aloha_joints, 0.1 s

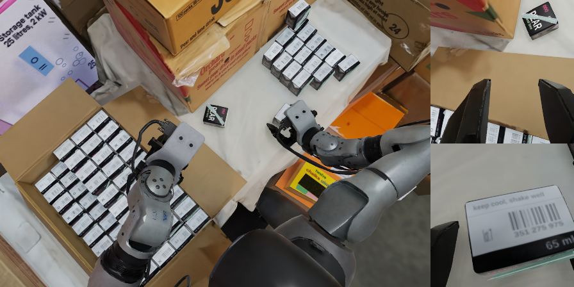R joints 28 -74 29 -21 68 -26 -26, 167 -302 31, 76 -18 -62, -22 -97 1, 71. L joints -105 35 -56 -8 -63 72 -18, 294 -70 213, 28 -57 -77, -95 -7 -30, 33. Camera 155 -19 854, 12 -15 -98, -78 -63 0
[-1.828, 0.606, -0.977, -0.145, -1.096, 1.260, -0.319, 0.41, 0.488, -1.298, 0.501, -0.369, 1.190, -0.461, -0.459, 0.87]

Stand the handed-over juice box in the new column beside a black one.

[-1.828, 0.606, -0.977, -0.145, -1.096, 1.260, -0.319, 0.40, 0.506, -1.232, 0.513, -0.292, 1.095, -0.541, -0.405, 0.88]
